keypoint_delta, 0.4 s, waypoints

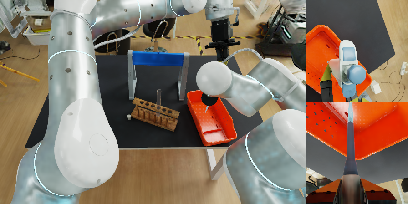R 298 655 625, 33 73 60, -87 0 48, 22. L 302 528 632, 24 87 -44, 80 -43 -41, 0. Camera 839, 1 77 63, 100 -1 0

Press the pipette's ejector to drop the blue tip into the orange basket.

R500500500481500511519500489 L499507498499500499499500499
